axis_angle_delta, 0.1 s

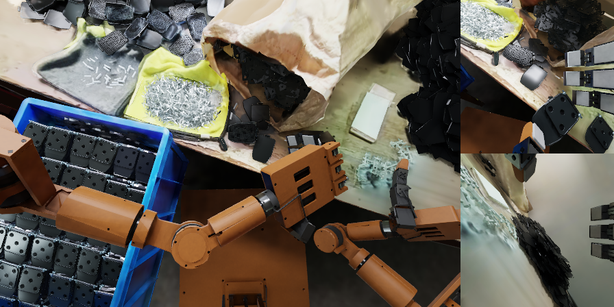R 319 -437 103, 93 -1 -38, 2 100 1, 114, tips -129 -30 147, -227 -162 111, -204 -195 108, -176 -221 95. L 299 -79 82, 17 41 -90, 94 -33 2, 67, tips -130 50 137, -169 137 121, -133 156 128, -106 180 117. Camera 271 62 636, 17 -1 -98, -2 -100 1

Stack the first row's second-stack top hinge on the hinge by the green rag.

right position: 0.0 0.0 0.0; index: 0.0 0.0 0.0; middle: 0.0 0.0 0.0; ring: 0.0 0.0 0.0
left position: -1.8 -6.3 -1.4; rotation: 0.36 0.86 0.35 1.2; gripper: 6.6; thumb: 0.0 0.0 0.0; index: 0.0 0.0 0.0; middle: 0.0 0.0 0.0
